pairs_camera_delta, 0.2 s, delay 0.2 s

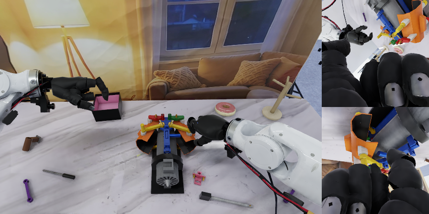R 114 100 628, -43 65 63, 6 72 -69, 26, tips -55 -112 190, -45 -148 200, -50 -116 104, -25 -109 113, -14 -106 108. L -187 -13 550, 81 58 -10, 44 -48 76, 43, tips -28 111 211, -14 155 213, -23 116 122, -2 109 119, 11 106 111. Camera 703, -2 -71 -70

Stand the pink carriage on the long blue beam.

R: position x=+22 y=+59 z=+12 rotation rx=-0.5 ry=+6.4 rz=+8.6 grip=+4 thumb thumb_x=+0 thumb_y=+0 thumb_z=+0 index index_x=+0 index_y=+0 index_z=+0 ring ring_x=+0 ring_y=+0 ring_z=+0 | L: grip=+3 thumb thumb_x=+0 thumb_y=+0 thumb_z=+0 index index_x=+0 index_y=-1 index_z=+0
